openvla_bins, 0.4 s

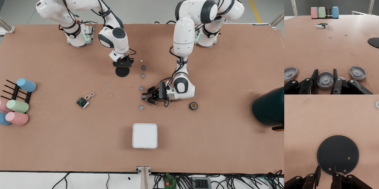R -127 -220 1145, -1 32 95, -100 -1 -1, 27. L 11 15 1105, -94 10 34, 2 -94 33, 35. Camera 1061, -1 -33 -94

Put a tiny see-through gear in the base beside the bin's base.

132 136 148 128 128 128 78 128 128 128 128 128 128 1
